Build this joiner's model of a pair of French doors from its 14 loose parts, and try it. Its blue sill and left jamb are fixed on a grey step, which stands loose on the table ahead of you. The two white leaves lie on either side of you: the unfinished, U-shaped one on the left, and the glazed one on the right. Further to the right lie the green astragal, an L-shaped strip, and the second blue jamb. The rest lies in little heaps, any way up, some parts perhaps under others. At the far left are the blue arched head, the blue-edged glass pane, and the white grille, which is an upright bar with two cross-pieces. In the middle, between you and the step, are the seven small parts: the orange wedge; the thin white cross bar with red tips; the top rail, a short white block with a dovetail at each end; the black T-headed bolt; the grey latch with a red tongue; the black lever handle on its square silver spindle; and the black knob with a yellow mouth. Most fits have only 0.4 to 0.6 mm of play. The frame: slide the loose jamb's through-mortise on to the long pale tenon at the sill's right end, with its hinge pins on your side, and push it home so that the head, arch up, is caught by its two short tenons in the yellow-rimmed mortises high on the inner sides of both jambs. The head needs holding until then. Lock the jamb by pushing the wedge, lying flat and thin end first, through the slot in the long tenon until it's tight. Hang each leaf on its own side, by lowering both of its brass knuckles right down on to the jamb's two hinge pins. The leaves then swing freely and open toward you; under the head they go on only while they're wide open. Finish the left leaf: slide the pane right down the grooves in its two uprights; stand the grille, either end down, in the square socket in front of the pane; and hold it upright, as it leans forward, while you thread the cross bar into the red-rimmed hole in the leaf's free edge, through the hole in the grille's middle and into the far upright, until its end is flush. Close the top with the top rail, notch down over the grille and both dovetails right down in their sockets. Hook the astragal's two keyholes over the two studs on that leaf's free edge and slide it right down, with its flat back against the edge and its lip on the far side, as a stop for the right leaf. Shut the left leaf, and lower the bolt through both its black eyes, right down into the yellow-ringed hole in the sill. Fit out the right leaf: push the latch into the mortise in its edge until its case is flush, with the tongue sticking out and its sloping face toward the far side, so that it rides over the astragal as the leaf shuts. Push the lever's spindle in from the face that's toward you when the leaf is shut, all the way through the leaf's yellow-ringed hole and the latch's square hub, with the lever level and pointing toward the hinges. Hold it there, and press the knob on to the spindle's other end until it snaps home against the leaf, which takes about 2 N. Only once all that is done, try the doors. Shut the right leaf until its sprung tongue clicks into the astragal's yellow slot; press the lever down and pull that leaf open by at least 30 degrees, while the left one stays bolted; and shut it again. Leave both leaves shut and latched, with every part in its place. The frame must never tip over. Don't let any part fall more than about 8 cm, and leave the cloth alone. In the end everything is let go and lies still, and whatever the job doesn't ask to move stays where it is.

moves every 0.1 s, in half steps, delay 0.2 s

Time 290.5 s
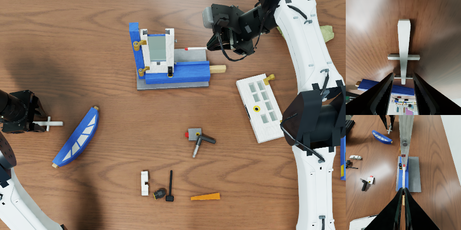C571 R523689354430571496497502600004 L416727323532595499503500600038

L500500500500500500487
L500500500500500500493
L500498500500500500493
L500498500500500500493
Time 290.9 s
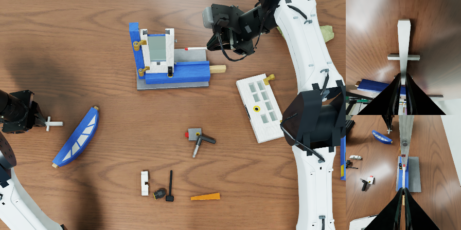C571 R523689354430571496497502600004 L416727323532595499503500600008

L484466512507498504493
L466432523515496508493
L466418523516498509493
L467408524518500510493
L486420506515504508493
L505438491512510508493
L511450485513514512493
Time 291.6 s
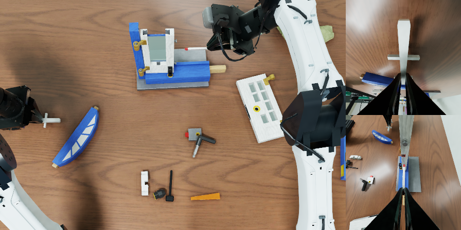C571 R523689354430571496497502600004 L415721324532595499503500600008

L513458480513518515493
L516460485515520516493
L515460489516522518493
L515462495516522518493
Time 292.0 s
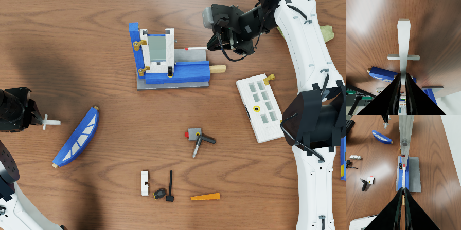C571 R523689354430571496497502600004 L418716320528596500508497600008

L514466499516522518493
L516468503516522518493
L516470506515520516493
L516474506513520515493
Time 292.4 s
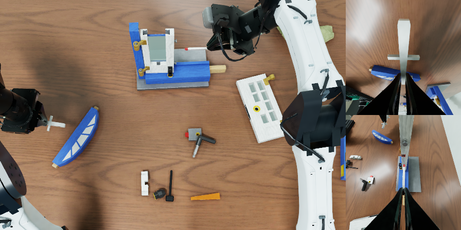C571 R523689354430571496497502600004 L421714319522597503518493598008

L516478506511520515493
L516482506511518515493
L516482506511518515493
L514480505512518514493
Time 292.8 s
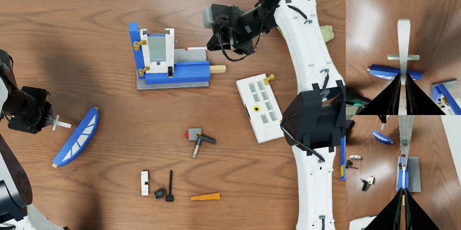C571 R523689354430571496497502600004 L426713320517598505527491596008

L512478505512516514493
L507478507511514512493
L507476507511514512493
L506476508513514512493
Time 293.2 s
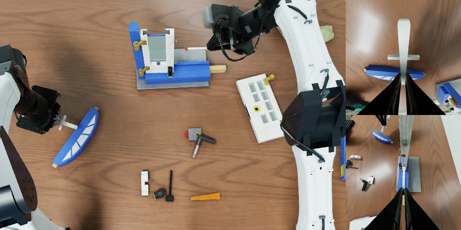C571 R523689354430571496497502600004 L429714321513599506535490593008

L509472508513514512493
L503472508512512511493
L497474506509508508493
L493478505509506505493
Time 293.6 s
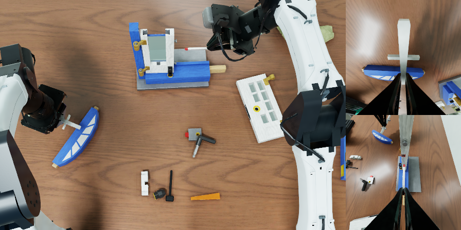C571 R523689354430571496497502600004 L432713321510599507540489591008

L493478505509504505493
L493478505509504505493
L493478505509504505493
L493480505507502504493
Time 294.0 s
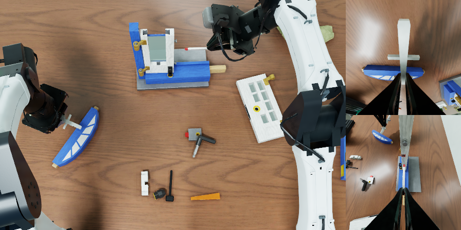C571 R523689354430571496497502600004 L432713321509599508542489590008

L496488502
L497496500
hold
hold
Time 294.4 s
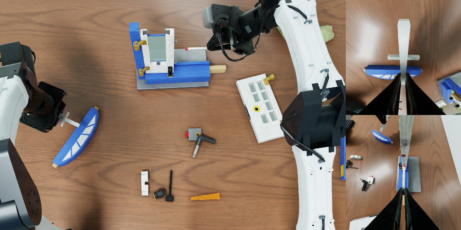C571 R523689354430571496497502600004 L432710322507599511543487589008

L507498501503504503493
L516494503506510508493
L524492506508514510493
L529492507509516511493
L526494507509516511493
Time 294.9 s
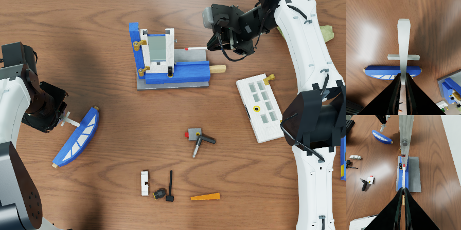C571 R523689354430571496497502600004 L433710322505599513546486588008

L526494504506516511493
L526494504506516511493
L524494506508516512493
L526494504508516512493
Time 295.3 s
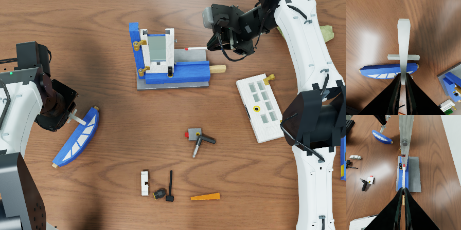C571 R523689354430571496497502600004 L437708324501598518554484582008

L526492504509516514493
L527492506509516514493
L527492506509518514493
L529492507511518515493
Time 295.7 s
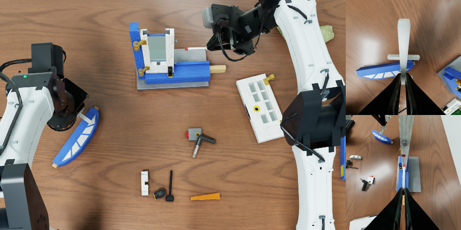C571 R523689354430571496497502600004 L442707325497597524563483576008

L531492507512518514493
L533490508513518515493
L534490507512520516493
L536490508514522518493
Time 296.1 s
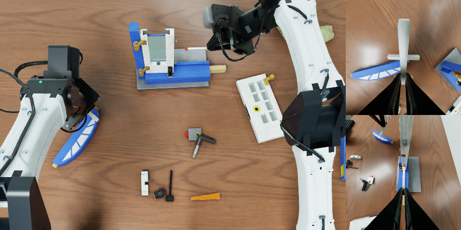C571 R523689354430571496497502600004 L448704327493594533572482567008

L539490508516522518493
L543488509518524519493
L546486509519524520493
L549484512521526522493
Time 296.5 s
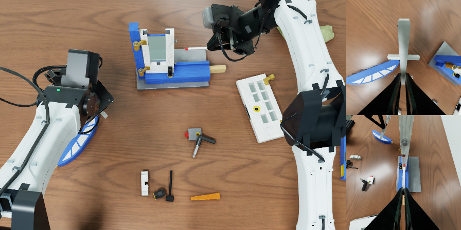C571 R523689354430571496497502600004 L454702329491590542581482556008

L552484512522526523493
L549484512522524523493
L547484510524524521493
L540486509522520520493
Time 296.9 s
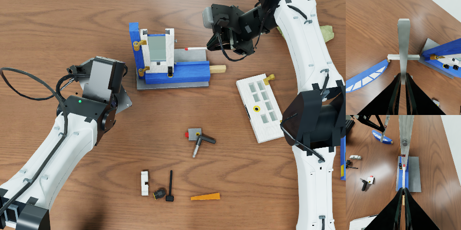C571 R523689354430571496497502600004 L465699331491583556590482541008

L539486508518518519493
L534492507516516518493
L531496507515514516493
L526510504509512517493
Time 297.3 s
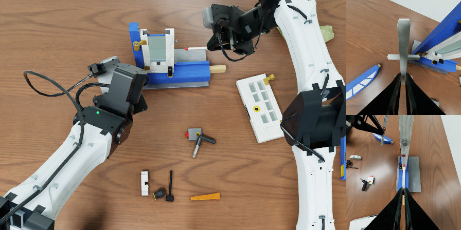C571 R523689354430571496497502600004 L473696334492574567595485527008

L526520504506512517493
L527520506506512514493
L529522504505512515493
L530518503506512514493
